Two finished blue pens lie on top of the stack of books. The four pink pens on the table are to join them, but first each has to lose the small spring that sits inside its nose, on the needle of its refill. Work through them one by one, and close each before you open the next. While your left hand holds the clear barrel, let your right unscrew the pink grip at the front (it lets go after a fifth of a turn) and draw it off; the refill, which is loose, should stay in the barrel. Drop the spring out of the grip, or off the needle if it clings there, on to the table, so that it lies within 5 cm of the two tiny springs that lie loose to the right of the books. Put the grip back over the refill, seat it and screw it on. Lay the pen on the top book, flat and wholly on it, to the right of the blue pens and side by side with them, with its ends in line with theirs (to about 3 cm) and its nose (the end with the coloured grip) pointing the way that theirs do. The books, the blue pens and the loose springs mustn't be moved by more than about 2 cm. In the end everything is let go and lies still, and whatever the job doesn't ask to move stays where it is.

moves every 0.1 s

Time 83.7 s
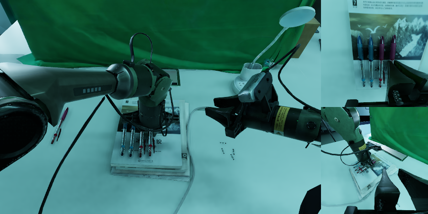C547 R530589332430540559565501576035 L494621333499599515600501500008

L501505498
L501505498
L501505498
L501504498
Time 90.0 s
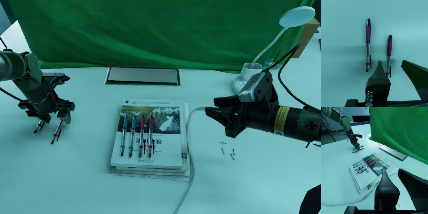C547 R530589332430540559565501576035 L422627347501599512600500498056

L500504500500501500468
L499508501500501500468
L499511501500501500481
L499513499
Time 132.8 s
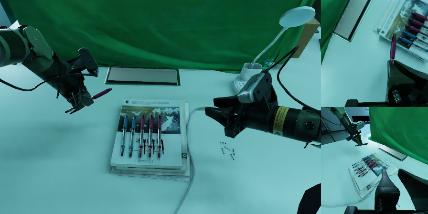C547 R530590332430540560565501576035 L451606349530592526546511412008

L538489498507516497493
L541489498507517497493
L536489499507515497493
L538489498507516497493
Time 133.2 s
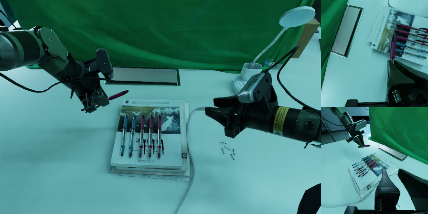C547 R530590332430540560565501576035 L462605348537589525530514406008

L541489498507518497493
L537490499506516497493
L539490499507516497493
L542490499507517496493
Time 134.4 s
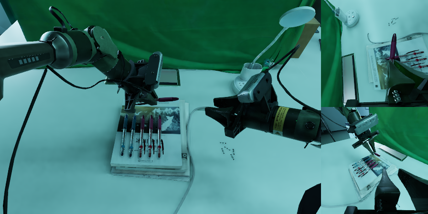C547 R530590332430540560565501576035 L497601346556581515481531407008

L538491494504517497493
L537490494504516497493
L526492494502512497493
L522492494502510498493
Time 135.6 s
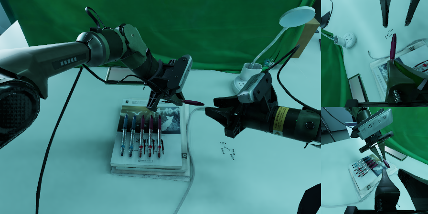C547 R530590332430540560565501576035 L514600345562578505458539418008

L511493495500505499493
L508493495500503499493
L505494496
L504494496
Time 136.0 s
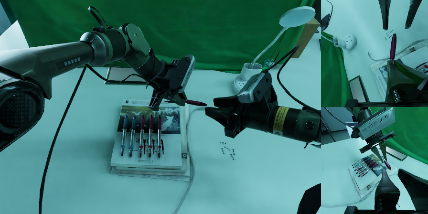C547 R530590332430540560565501576035 L516599344563578504457539418008

L504494496
L504494496
L503495497
L502496498
L501497499
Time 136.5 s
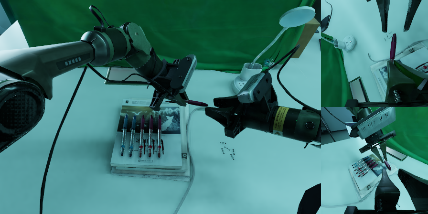C547 R530590332430540560565501576035 L516599344563578503456539419008

L501497499
L501498500
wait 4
R494503505500500500489
R490505508500500500489
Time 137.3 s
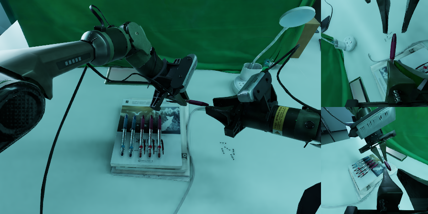C547 R530590333430540560565501576028 L517598344563578503456539419008

R487506511500500500494
R487507509
R489506508
R491506507
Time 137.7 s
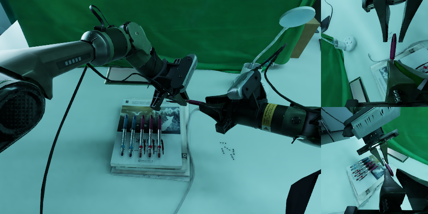C547 R526591336430540560565500576025 L517598344563578503456539419008

R492506506
R492505505
R491505505
R492505504
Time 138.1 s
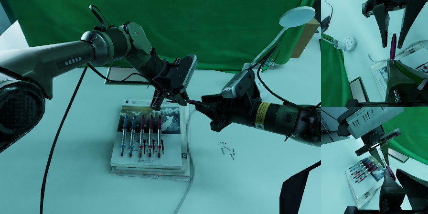C547 R524592338430540560565500576025 L517598344563578503456539419008

R495504503
R497503501
R498502500
R498503500
R498503500
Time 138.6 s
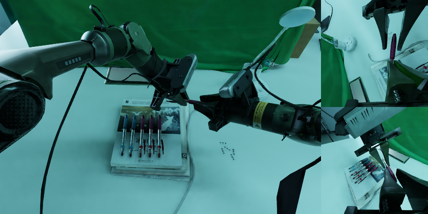C547 R524593338430540560565500576025 L517598344563578503456539419008

R498502500
hold
hold
hold
hold
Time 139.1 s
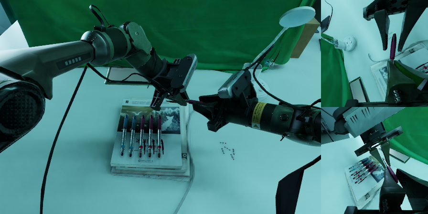C547 R523593338430540560565501576025 L517598344563578503456539419008

R500500500500500500475
R500500500500500500475
R501500500500501500490
R501500500500500500490
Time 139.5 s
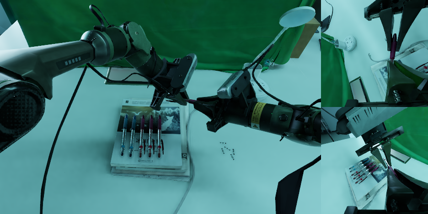C547 R523593338430540559565501576010 L517598344563578504456539419008

R501500500499500500491
R501500500514492487491
R501500500530484475491
R501501500542478465491
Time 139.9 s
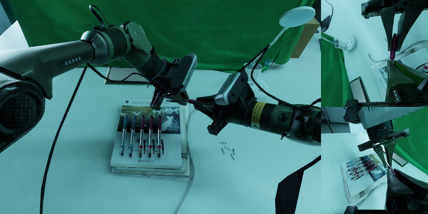C547 R523593338430540559555477580010 L517598344563578504456539419008

R501500500546476462491
R501500500546476461491
R500501500546476462491
R501501500546476462491
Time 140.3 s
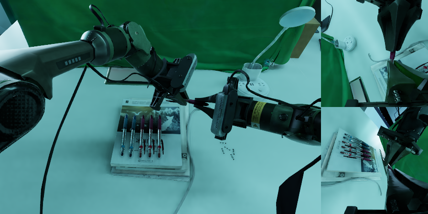C547 R523593338430539560511423563010 L517598344563578504456539419008

R501501500546476462491
R504499497531484474491
R508497494515492486491
R514494489504498495491
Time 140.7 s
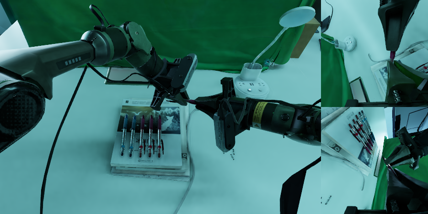C547 R523593337430539560478409534010 L517598343563577503456539419008

R519492485
R522490483 L497501502
R521490483 L496502502
R517491485 L497502502
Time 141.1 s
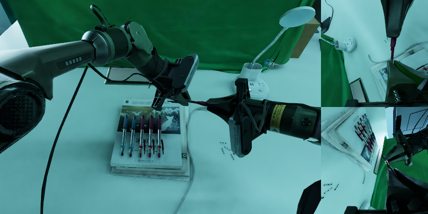C547 R530589333431540560476409533010 L518598343564577503456539419008

R515493487 L497501502
R512494488 L497501502
R510495489 L498501501
R508496490
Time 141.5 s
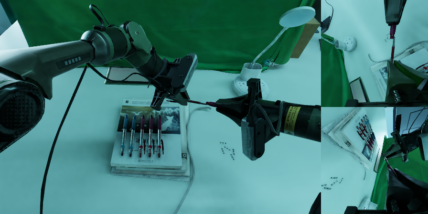C547 R534587330431540561476409533010 L517598344563577503456539419008

R506496490
R506496489
R505496489
R505497490
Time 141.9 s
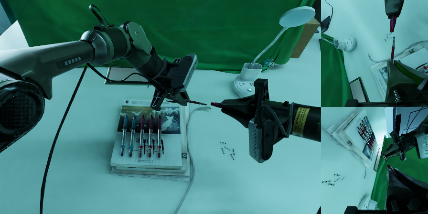C547 R536586328431540561476409533010 L517598343563577503456539419008

R503498492
R501499494
R499500494
R499500495
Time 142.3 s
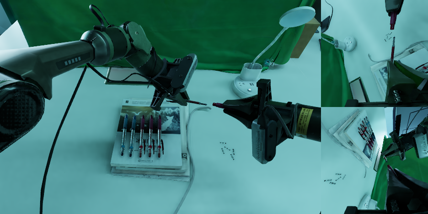C547 R537586328431540561476409533010 L517598343563577503456539419008

R499500495
R499499495
R499499496
R500500498
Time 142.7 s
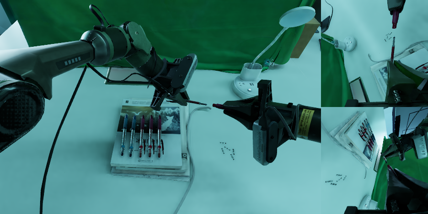C547 R537585327431540560477409534010 L517598343563577503456539419008

hold
hold
hold
hold
R510496502503505503491 L509509498506503503493
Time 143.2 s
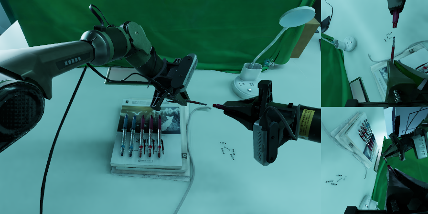C547 R537585327431539560478409534010 L517598343563578503456539419008

R521492504506511505491 L517517496511506507493
R529487507509515506491 L525524494516508510493
R533484509510517507491 L529527494518508511493
R534484509510518507491 L529531494519508511493
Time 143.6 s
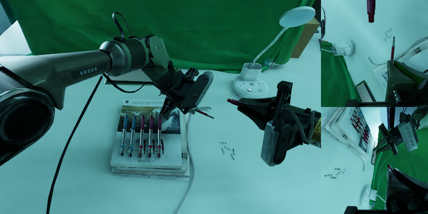C547 R546582328439530573489405529010 L524604340555583511444547432008

R534484508510518507491 L529533495519507511493
R535483508510518507491 L529532496518507511493
R535483509510518507491 L529531496518507511493
R523488506507512505491 L528529496518507511493
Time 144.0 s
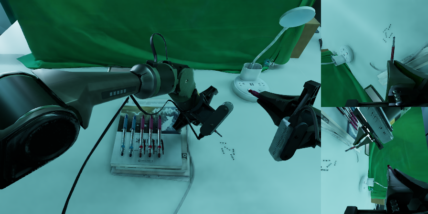C547 R557578330453518586501402521010 L533614338546586523431551449008

R512492504504506503491 L527527496519507511493
R505496502502502501491 L521519497518504510493
R502497501 L515512498517502509493
R501498501 L510506499516500509493
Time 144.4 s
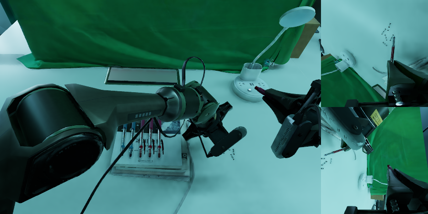C547 R559577331456516588503402519010 L538619336537585538422550463008

L508503499515500509493
L508503498515500509493
L506504497514500510493
L503504498510499507493
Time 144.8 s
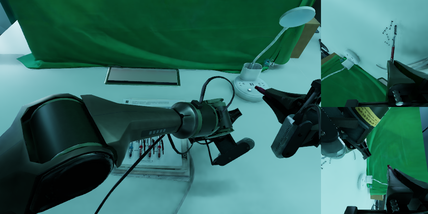C547 R559577331456516588503402519010 L541619336530581551417548473008

L501505499505499504493
L500504500
L500505499
L491495502496498498493
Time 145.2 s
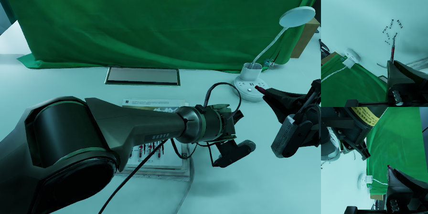C547 R559577331456515588503402519010 L540619336528579554416548474008

L482484505492497494493
L482482506492498494493
L480474509492497492493
L479470510491497490493
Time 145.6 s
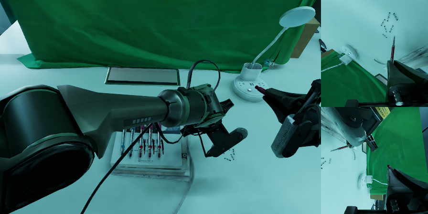C547 R559577331456515588503402519010 L534613338531582548420550466008

L478468509490497489493
R490500497500497500491 L475466510489497489493
R481500494500494500491 L473467510488497489493
R474500491500492500491 L474467509488497489493
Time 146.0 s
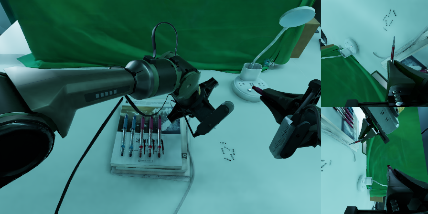C547 R556577330453515587503402519010 L525603342538584538428553456008

R468500489500489499491 L476464509489497488493
R465501487500488499491 L477463510490497488493
R467501488500489499491 L479465509491497489493
R474501491500492499491 L485473507493498492493
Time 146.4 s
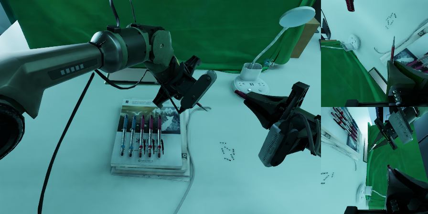C547 R545576326442515580500402518010 L517593345546583530436555446008

R478501495500494500491 L493475502495499494493
R481502498499495500491 L498476499497499495493
R482503499499495499491 L500476498498499496493
R485503499499496499491 L500478499498499496493
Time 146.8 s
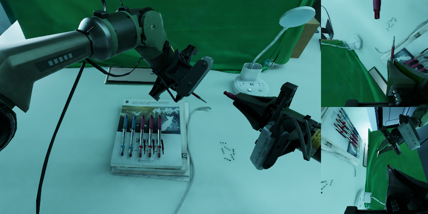C547 R539576325437514577500402517010 L516587345549583527438555444008

R487503500499496499491 L500481499498499497493
R489503500499497499491 L500484499499498497493
R490503500499497499491 L500485500499498497493
R490503500 L501484500499498497493
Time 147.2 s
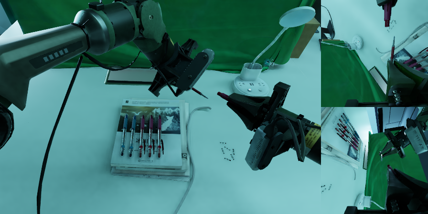C547 R536576324435514574499402517010 L516584344550583526439555443008

R490503500499498499491 L501484500499499497493
R492502500 L501487500499499497493
R495503501 L500490500499499497493
R497503501 L500492501
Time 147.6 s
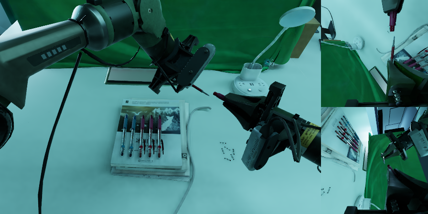C547 R534576324434514574499402517010 L516582344550583526439555442008

R498503501 L500493502
R499503501 L501493502
R499503501 L501493502
R499503501 L501494501
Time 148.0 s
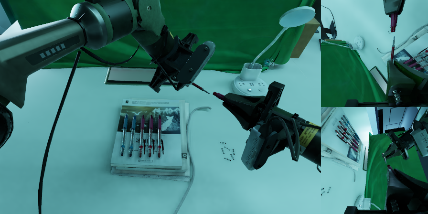C547 R534576324434514574498402518010 L516581344551582526440556442008

R499502500 L500497500
hold
hold
hold
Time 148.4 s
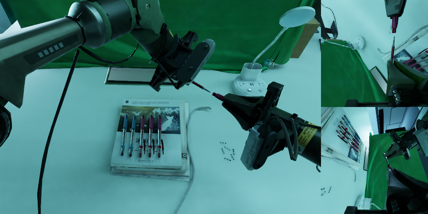C547 R534577325434515574498402518010 L516580344552581526441556442008

hold
R499500500
R498501501
R497501501
R498501502
R497500504
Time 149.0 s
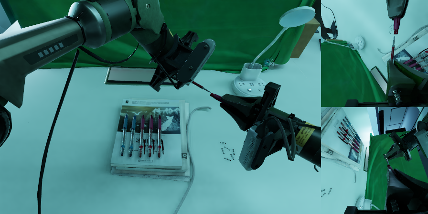C547 R532577325433515573498402519010 L516580344552581526441556442008

R496499506
R496499507
R496500508
R498500506
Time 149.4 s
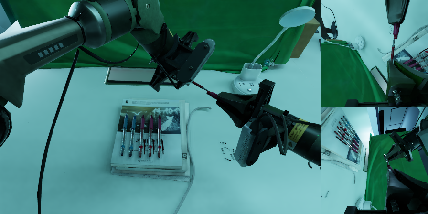C547 R531577326433515573498402519010 L516580344552581526441556442008

R499500503
R501499502
hold
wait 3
R500500502
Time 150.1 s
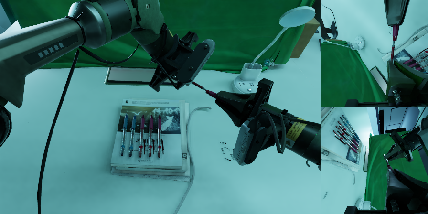C547 R530577327433515573498402518010 L516580344552582526441556442008

R498500503
R497500503
R496500503
R495499503
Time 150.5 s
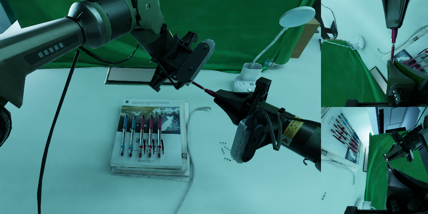C547 R530577328434515573498402518010 L516580344552582526441556442008

R494498504
R493496504
R495497503
R495499503
